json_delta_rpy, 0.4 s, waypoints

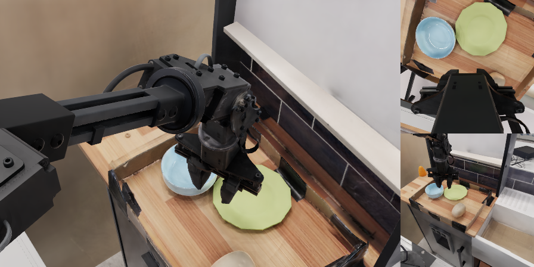R 270 95 91, 3 8 -100, 37 -93 -6, 26. Camera 48 -179 604, 38 51 -77, 80 -59 0

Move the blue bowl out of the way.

{"arm": {"position": {"x": 19.0, "y": 29.8, "z": -20.3}, "rotation": {"roll": -2.4, "pitch": 1.2, "yaw": 3.6}, "grip": 0.46}}
